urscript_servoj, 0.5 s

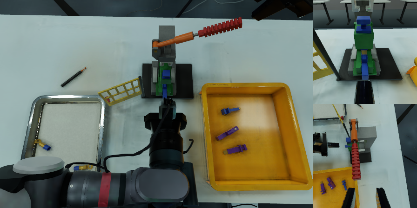R joints 31 -143 -43 -97 29 -46 19, 415 -179 361, 11 44 -89, 99 -9 8, 31. L joints -38 13 -82 -87 -55 87 -12, 288 -15 93, 93 1 -37, 1 -100 0, 0. Camera 139 14 612, 29 0 -96, 1 -100 1
servoj([0.5402, -2.4892, -0.7500, -1.7012, 0.5148, -0.8037, 0.3372]) # right
rq_move(90) # right
servoj([-0.6552, 0.2268, -1.4305, -1.5149, -0.9634, 1.5261, -0.2094]) # left
rq_move(255) # left

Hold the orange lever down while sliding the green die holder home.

servoj([0.6128, -2.5711, -0.8628, -1.6587, 0.5458, -0.9077, 0.3769]) # right
rq_move(83) # right
